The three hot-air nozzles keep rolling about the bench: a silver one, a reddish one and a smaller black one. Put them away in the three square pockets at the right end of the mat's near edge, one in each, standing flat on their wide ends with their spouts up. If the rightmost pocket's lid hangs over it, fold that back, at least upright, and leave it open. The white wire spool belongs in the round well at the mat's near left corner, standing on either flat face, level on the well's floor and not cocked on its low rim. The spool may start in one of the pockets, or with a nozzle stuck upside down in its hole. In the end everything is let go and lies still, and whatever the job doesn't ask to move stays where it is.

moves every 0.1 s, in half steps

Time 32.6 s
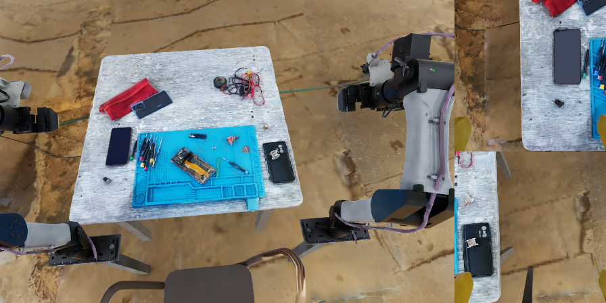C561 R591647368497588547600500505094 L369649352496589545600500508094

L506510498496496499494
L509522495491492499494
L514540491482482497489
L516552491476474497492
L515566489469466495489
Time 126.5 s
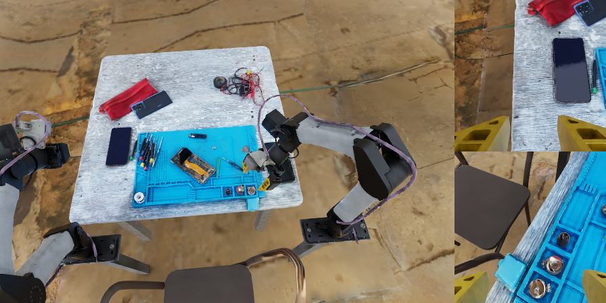C561 R518697331437563454444504583070 L372673347495572569600500507035

R498482507507500502500
R497482505505500503500
R497488503
R500496500
hold
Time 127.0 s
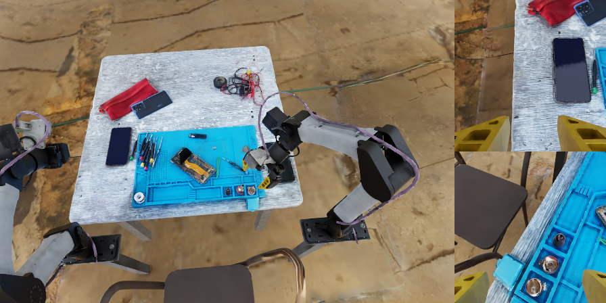C561 R518695332437564456444502583070 L372673347495572569600500507035

hold
hold
hold
hold
hold
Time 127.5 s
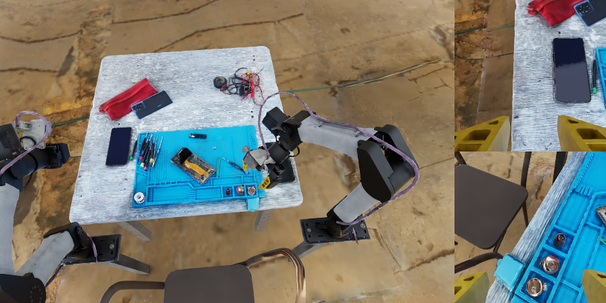C561 R518695332437564456444502583070 L372673347495572569600500507035

hold
hold
hold
hold
hold
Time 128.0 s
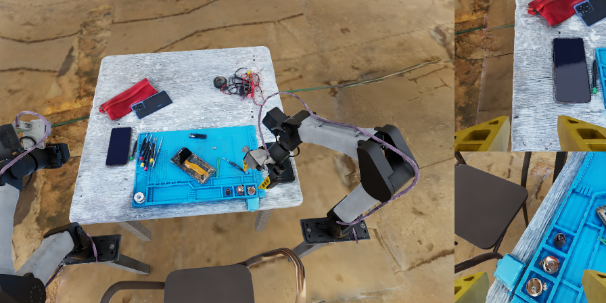C561 R518695332437564456444502583070 L372673347495572569600500507035

hold
hold
hold
hold
hold
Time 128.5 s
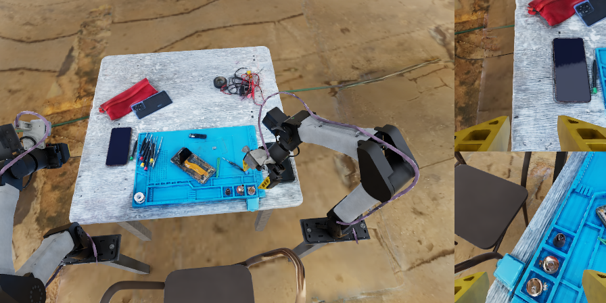C561 R518695332437564456444502583070 L372673347495572569600500507035

done
